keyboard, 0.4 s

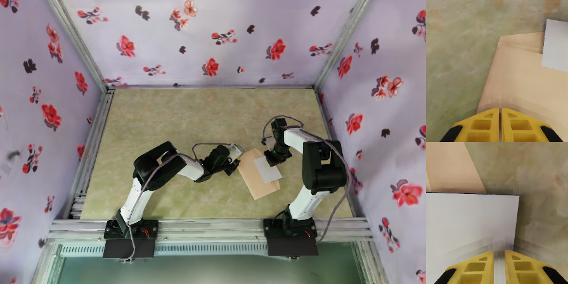R 274 941 457, -1 100 0, 92 1 40, 7. L 113 942 477, 68 53 50, 59 0 -81, 0. Camera 960, 0 86 51, 100 0 0

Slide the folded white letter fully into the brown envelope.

-
